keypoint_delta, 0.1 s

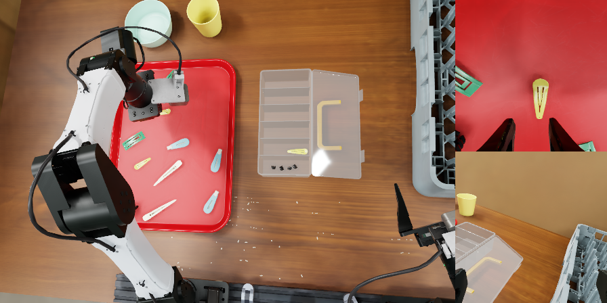R 201 663 77, -29 2 96, 93 -22 29, 94. L -327 822 285, -2 100 6, 16 6 -98, 26. Camera 869, -18 96 20, 98 18 0

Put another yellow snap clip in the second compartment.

R500500500500500500500500500 L501516502502499484501503493
